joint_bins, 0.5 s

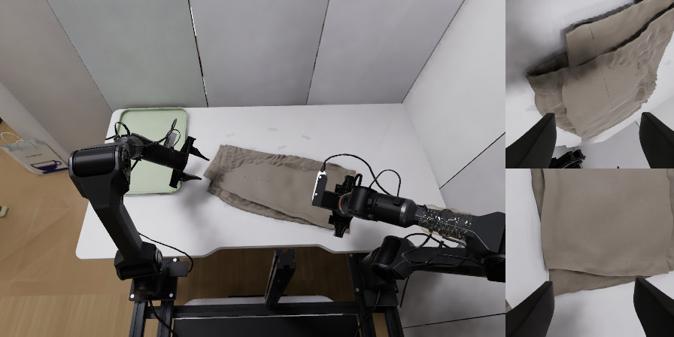R joints 54 62 -27 -26 51 -5, 157 -211 129, 36 -4 -93, 90 -27 35, 59. L joints 8 109 -53 -59 57 -5, 319 191 92, 8 -71 -70, 79 -39 48, 60. Camera -186 42 933, 51 -2 -86, -3 -100 0

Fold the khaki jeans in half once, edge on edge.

130 122 120 128 141 123 152 133 120 123 136 138 119 154
